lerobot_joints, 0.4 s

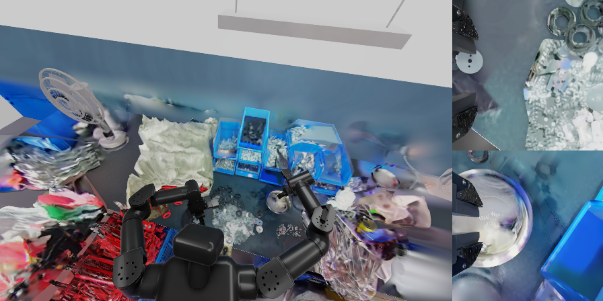R joints -96 -63 100 -72 -65 67 29, 506 -489 137, 19 7 -98, 35 -94 0, 20. L joints -82 26 -92 -98 104 81 26, 360 67 63, 2 -3 -100, -93 -36 0, 53. Camera -48 -65 1234, 66 -2 -75, 1 -100 3
{"right_j1.pos": -96.2, "right_j2.pos": -62.6, "right_j3.pos": 99.7, "right_j4.pos": -71.8, "right_j5.pos": -65.5, "right_j6.pos": 66.8, "right_j7.pos": 28.9, "right_grip.pos": 25, "left_j1.pos": -82.3, "left_j2.pos": 25.7, "left_j3.pos": -92.4, "left_j4.pos": -97.7, "left_j5.pos": 103.5, "left_j6.pos": 80.6, "left_j7.pos": 26.0, "left_grip.pos": 64}

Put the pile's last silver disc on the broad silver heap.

{"right_j1.pos": -96.2, "right_j2.pos": -62.6, "right_j3.pos": 99.7, "right_j4.pos": -71.8, "right_j5.pos": -65.5, "right_j6.pos": 66.8, "right_j7.pos": 28.9, "right_grip.pos": 25, "left_j1.pos": -86.5, "left_j2.pos": 29.3, "left_j3.pos": -99.9, "left_j4.pos": -100.2, "left_j5.pos": 94.1, "left_j6.pos": 77.3, "left_j7.pos": 14.0, "left_grip.pos": 65}
